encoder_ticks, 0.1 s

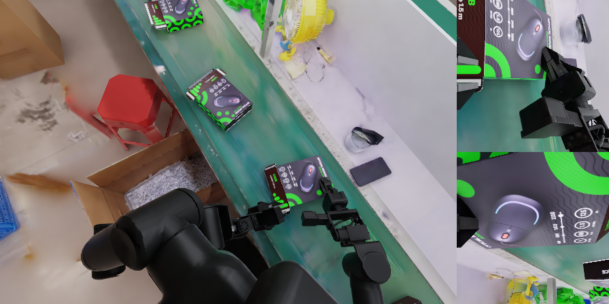R joints -22 -31 50 -94 57 -9 23, 456 22 70, 52 68 -52, 31 42 85, 0. L joints 41 18 -26 -141 -7 38 7, 261 61 84, 76 -31 -57, -41 -91 -5, 20. Camera 93 144 920, 20 22 -95, 74 -67 0
1794,1698,2621,983,2697,1950,2313,0,2520,2250,1750,447,1967,2478,2129,20

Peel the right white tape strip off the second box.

1797,1698,2624,986,2700,1953,2317,0,2505,2249,1718,476,1967,2461,2160,19
